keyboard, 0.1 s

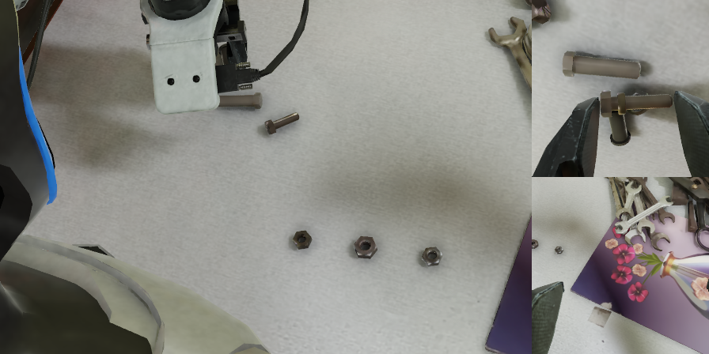R 136 508 190, -4 58 81, 100 2 3, 82. L -166 676 502, -1 100 1, -100 -1 -1, 40. Camera 701, -15 85 50, 98 17 0

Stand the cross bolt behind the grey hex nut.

L> a1 r1 s4 q2 x40
